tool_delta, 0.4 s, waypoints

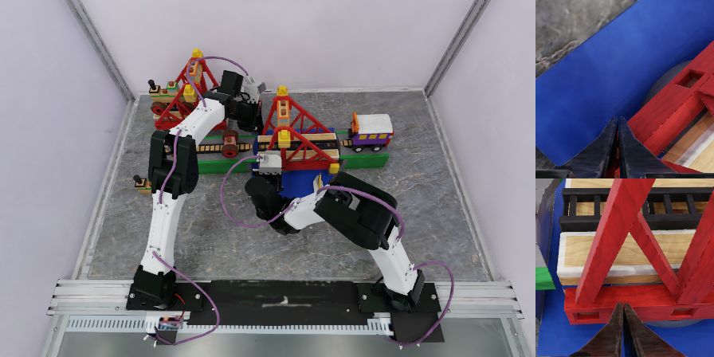R -20 788 482, 4 16 99, 100 1 -4, 0. L -42 799 637, 63 71 31, 74 -45 -50, 0. Camera 850, -3 87 49, 100 3 0

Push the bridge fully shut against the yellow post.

R489497482503498499500 L507491487500500500500
